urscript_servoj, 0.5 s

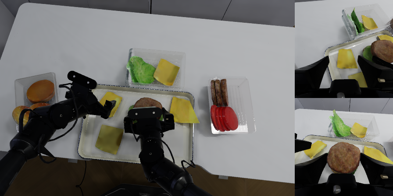R joints 59 108 -66 -69 35 101, 343 23 69, 74 14 -66, 18 -98 0, 95. L joints -11 89 -52 -31 26 31, 371 178 82, 52 -28 -81, -34 -93 10, 86. Camera 156 11 759, 33 3 -95, 11 -99 1
servoj([1.0325, 1.8907, -1.1581, -1.1956, 0.6073, 1.7542]) # right
rq_move(13) # right
servoj([-0.1852, 1.5483, -0.9089, -0.5429, 0.4453, 0.5482]) # left
rq_move(35) # left

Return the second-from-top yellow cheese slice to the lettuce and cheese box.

servoj([1.0446, 1.9408, -1.1473, -1.2790, 0.5900, 1.8509]) # right
rq_move(20) # right
servoj([-0.1852, 1.5483, -0.9089, -0.5429, 0.4480, 0.5482]) # left
rq_move(37) # left
